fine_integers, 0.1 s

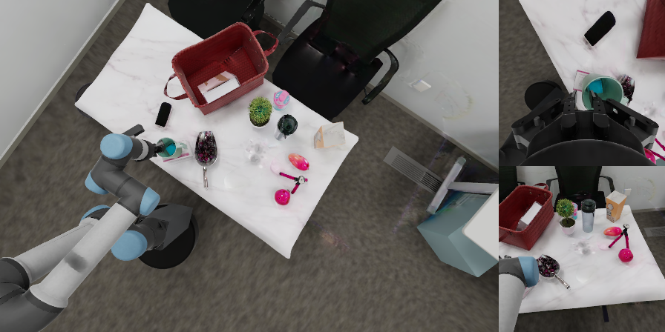R 11 382 176, 4 4 -100, 74 67 6, 28. Camera 401 364 1154, 0 4 -100, 98 21 1
1102,38197,17586,12640,28506,884,2784

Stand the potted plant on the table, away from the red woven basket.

1200,38253,19371,12699,28520,929,2787
